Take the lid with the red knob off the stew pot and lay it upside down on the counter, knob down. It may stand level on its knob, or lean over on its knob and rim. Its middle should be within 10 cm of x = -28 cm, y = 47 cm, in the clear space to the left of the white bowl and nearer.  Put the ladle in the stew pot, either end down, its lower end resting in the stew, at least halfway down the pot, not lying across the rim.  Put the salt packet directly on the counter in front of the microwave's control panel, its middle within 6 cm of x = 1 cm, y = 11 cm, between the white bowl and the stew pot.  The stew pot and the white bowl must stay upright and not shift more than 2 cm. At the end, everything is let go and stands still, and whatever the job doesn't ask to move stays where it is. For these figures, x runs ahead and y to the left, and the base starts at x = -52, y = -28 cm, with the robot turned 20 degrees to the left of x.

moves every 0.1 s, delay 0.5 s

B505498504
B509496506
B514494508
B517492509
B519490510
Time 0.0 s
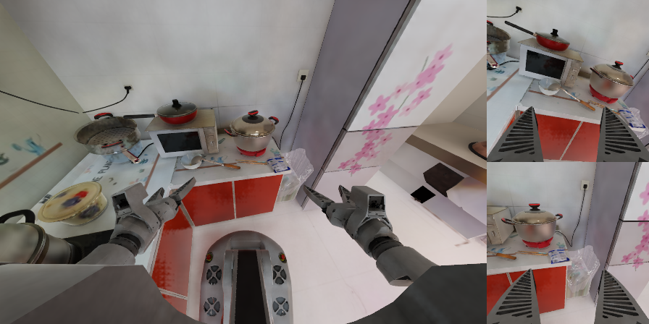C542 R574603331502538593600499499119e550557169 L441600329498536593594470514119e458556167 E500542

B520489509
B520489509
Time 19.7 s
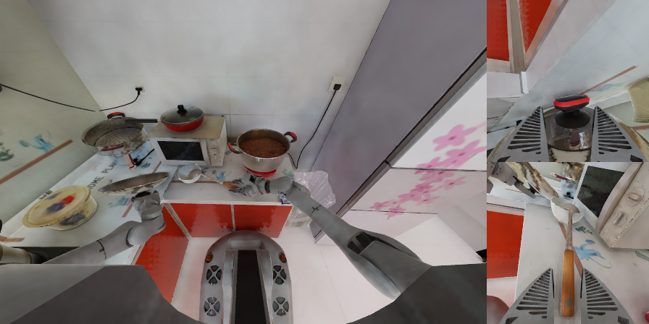C542 R481666379424551540529473592052e571598264 L363662362436545562424474440091e389569251 E500542

R502501502500501500480 L510500486
R502500502500500500480 L503499496e501501494
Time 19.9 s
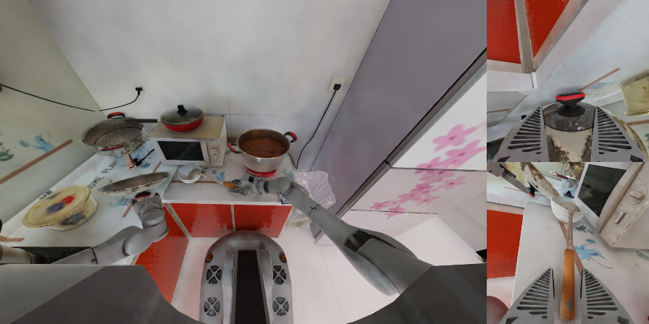C542 R480667379424551540529473592041e570598265 L371657354435545562424474440091e387567247 E500542

Le501502495
hold
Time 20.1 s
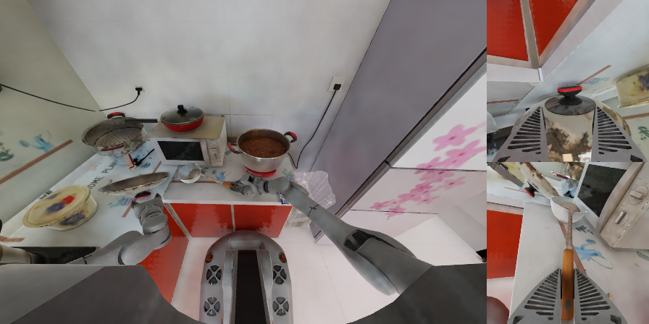C542 R480666379424551540529473592021e570598265 L377651348435544563424475440091e387566242 E500542

hold
L501500502
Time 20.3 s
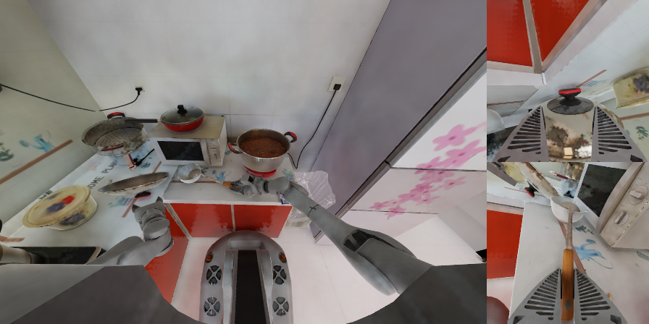C542 R480667380424551540529473592021e570598265 L381651344436545562424475440091e387567239 E500542

hold
hold
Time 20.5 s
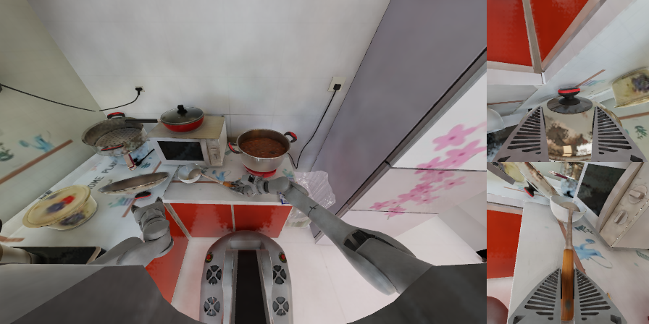C542 R480667380424551540530472591021e570598265 L381650343436545562424474440091e387567238 E500542

hold
hold
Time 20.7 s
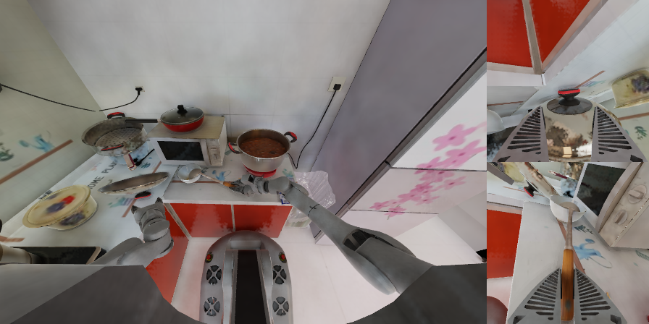C542 R480667380424551540530472591021e570598265 L381651343436545562424474440091e387567237 E500542

R500490500
R500480500
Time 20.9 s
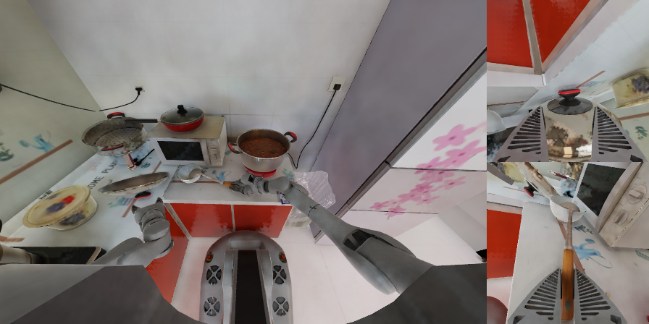C542 R480667380424551540530472591021e570598266 L381651343436545562424474440091e387567237 E500542

R504467499
R508462497500501500490
R513453496501501501490
R517448494501501501490
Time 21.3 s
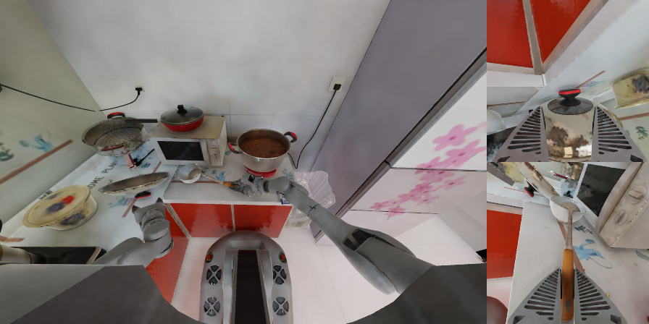C542 R480666380424551540529472592021e570598266 L381651343436545562424474440091e387567237 E500542

R523445492502502500490
R526444490503502500490
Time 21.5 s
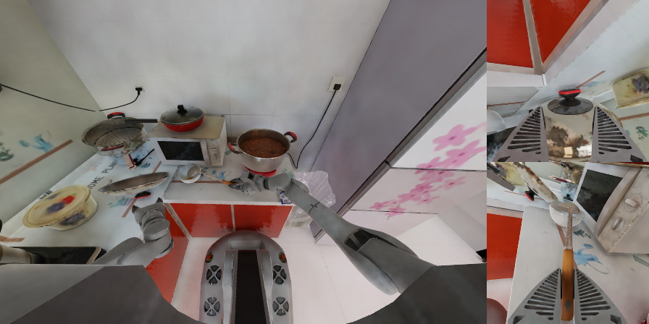C542 R480660380424551540529472592021e571598265 L381651343436545562424474440091e387567237 E500542

R529446491
R531449492502501499490
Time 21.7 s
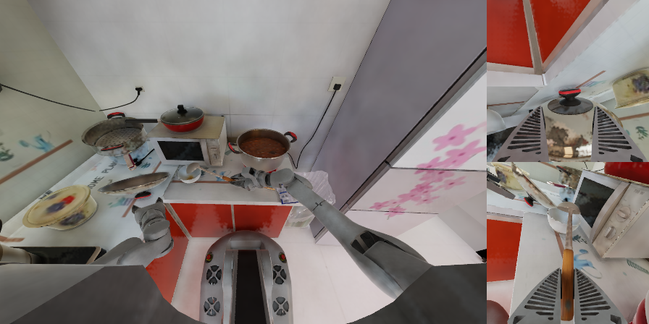C542 R481651380423550540529471591021e574598263 L381651343436545562424474440091e387567237 E500542

R538455498501501498490
R543460501500501496490
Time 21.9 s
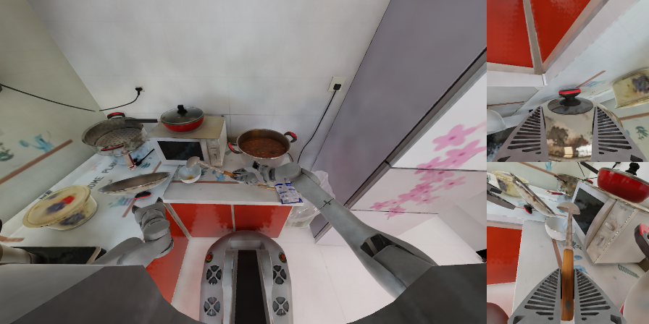C542 R484639380423549542530470591021e578598261 L381651343436545562424474440091e387567237 E500542

R551467508499502493490
R555469513499502492490
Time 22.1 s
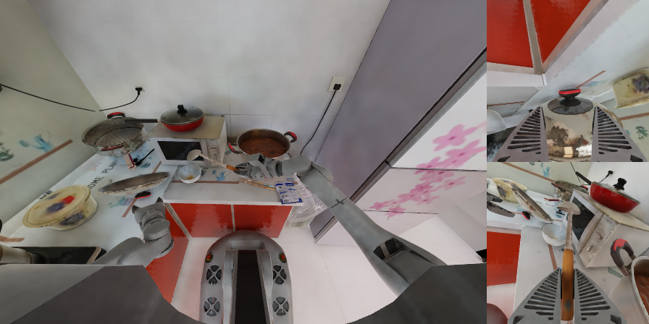C542 R490627378424548543531468590021e582597259 L381651343436545562424474440091e387567237 E500542

R560472518498502491490
R562474520498502490490
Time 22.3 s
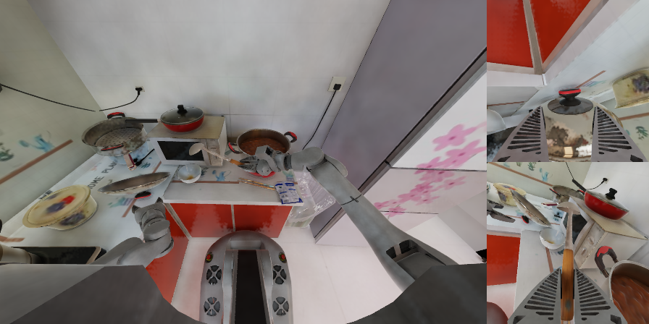C542 R496617377424547544532467589021e586596259 L381651343436545562424474440091e387567237 E500542

R564473521499502490490e540460523
R565472521499502490490e541455520
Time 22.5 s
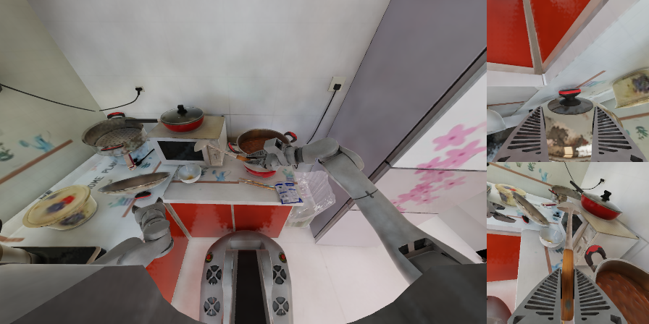C542 R505610377426550544531467589021e591593261 L381651343436545562424474440091e387567237 E500542

R568476526498503488490
R563479526497503488490
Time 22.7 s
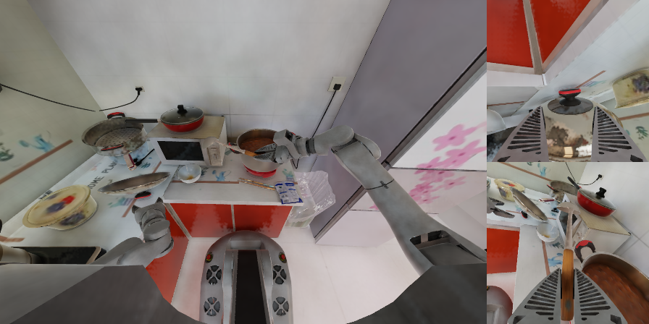C542 R515604380429555544530467589021e596589266 L381651343436545562424474440091e387567237 E500542

R558481533497503486490e517453531
R556485539497503485490e510451536
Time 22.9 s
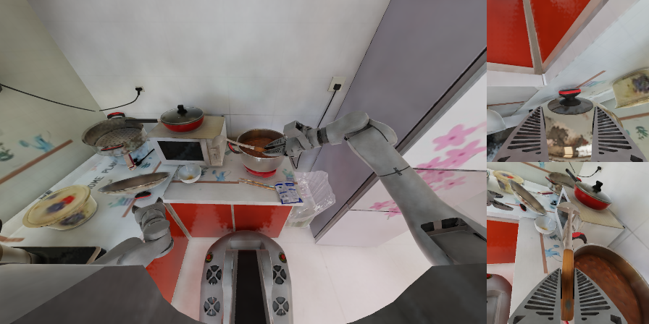C542 R527600383432560543528467590021e603583271 L381651343436545562424474440091e387567237 E500542

R555485547497504483490
R548488551497504483490
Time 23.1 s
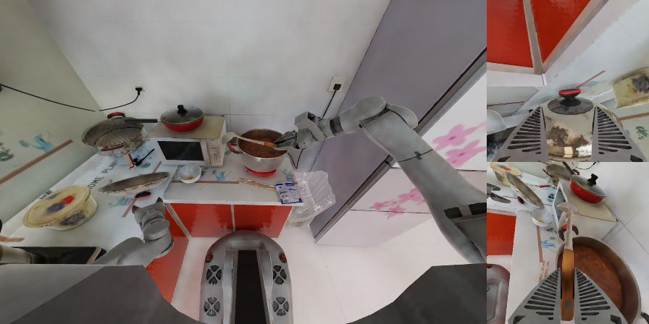C542 R540596386437565543527466590021e610575275 L381651343436545562424474440091e387567237 E500542

R530497545497502485490
R525498542499502485490
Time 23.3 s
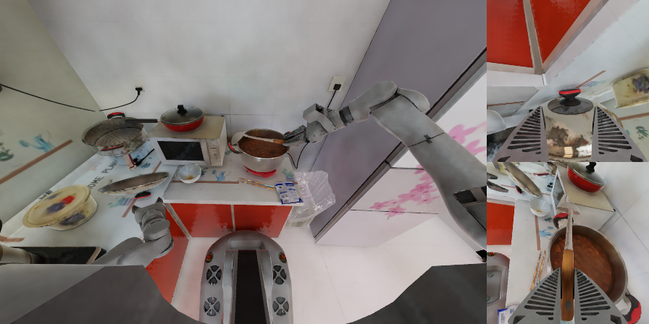C542 R551594391444572541525468591021e613567280 L381651343436545562424474440091e387567237 E500542

R510509530499501487490
R500517521500500490490
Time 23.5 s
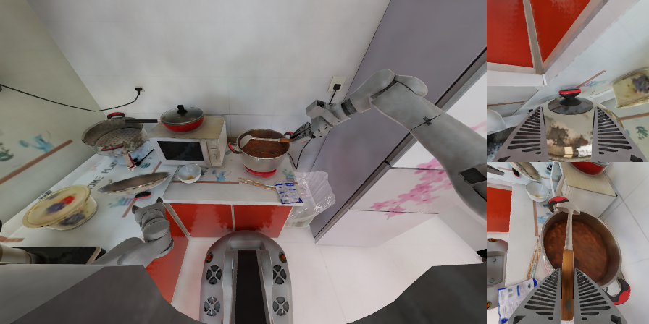C542 R562595397453580538523469592021e614558288 L381651343436545562424474440091e387567237 E500542

R493524511500499493490e492496508
R493526506500499494490e498496503
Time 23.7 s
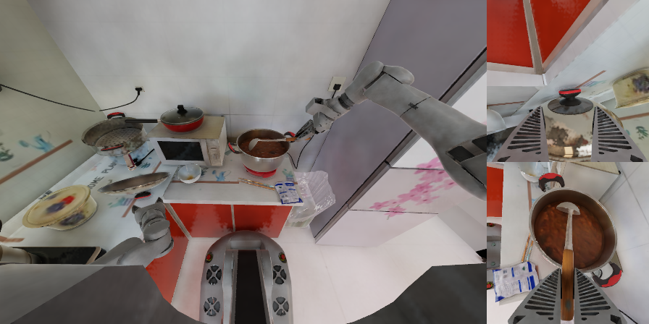C542 R570598405464587535521471594021e611551296 L381651343436545562424474440091e387567237 E500542

R498513506501500497490
R498508506
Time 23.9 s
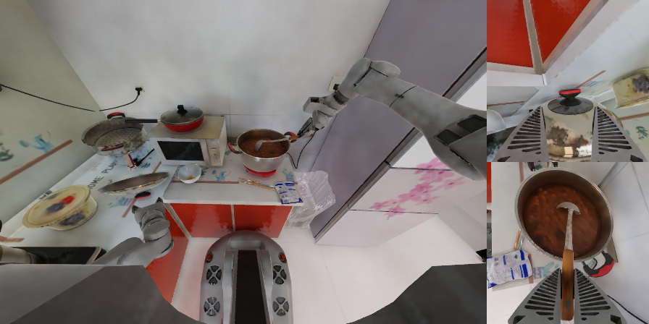C542 R575600412474591533519471594021e608546302 L381651343436545562424474440091e387567237 E500542

R499508503
R499508500e504494499
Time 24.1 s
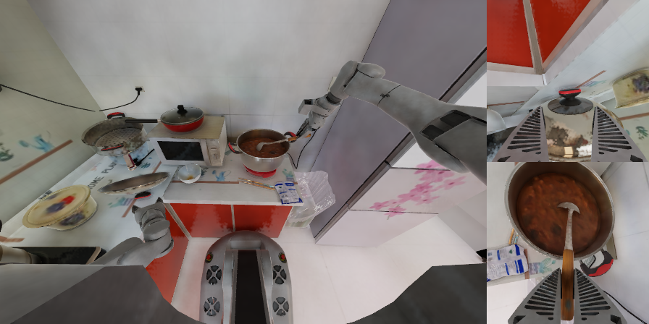C542 R575605414479592532516471594021e604546305 L381651343436545562424474440091e387567237 E500542

R499506499e505493499
R503496503
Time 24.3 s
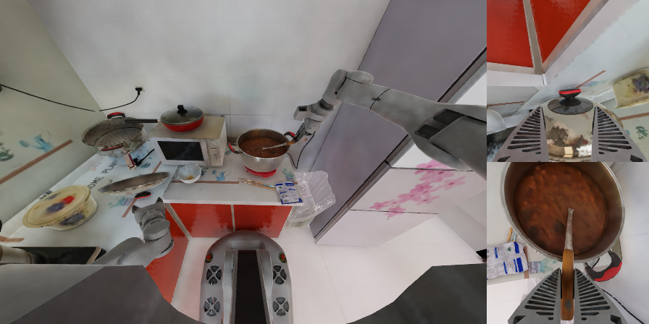C542 R574610415483593532514471594021e604545306 L381651343436545562424474440091e387567237 E500542

R502497503
hold
